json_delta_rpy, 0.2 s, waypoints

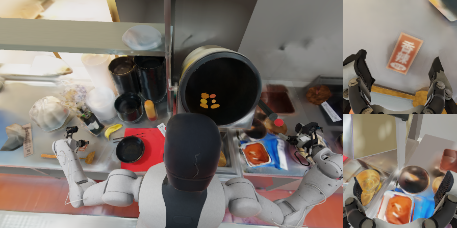R 356 -551 527, 85 46 -25, 47 -88 -1, 121. L 336 708 179, 45 17 -88, 23 -97 -6, 93. Camera -116 37 1331, 54 3 -84, 7 -100 1

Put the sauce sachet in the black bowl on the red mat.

{"left": {"position": {"x": -2.0, "y": 1.7, "z": 3.0}, "rotation": {"roll": -0.5, "pitch": 1.0, "yaw": -13.5}, "grip": 0.72}}
